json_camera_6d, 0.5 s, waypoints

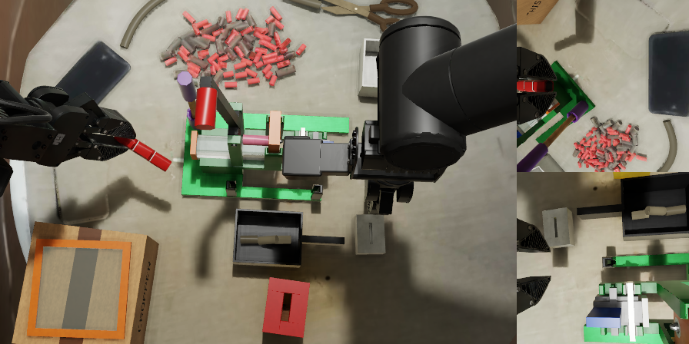R 164 18 939, 7 21 97, 6 -98 21, 30. L -181 -46 891, 44 5 90, 57 -79 -23, 16. Camera 1005, 0 -21 -98
{"right": {"position": [0.164, 0.018, 0.939], "rotation": [-0.996, -0.043, 0.081, 0.059, -0.976, 0.210], "gripper": 0.030}, "left": {"position": [-0.181, -0.046, 0.891], "rotation": [-0.698, -0.608, 0.378, 0.565, -0.792, -0.230], "gripper": 0.016}}

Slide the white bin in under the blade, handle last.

{"right": {"position": [0.275, -0.127, 0.948], "rotation": [-0.997, -0.065, 0.034, 0.071, -0.976, 0.204], "gripper": 0.030}, "left": {"position": [-0.194, -0.045, 0.937], "rotation": [-0.849, -0.091, 0.520, 0.171, -0.980, 0.107], "gripper": 0.014}}
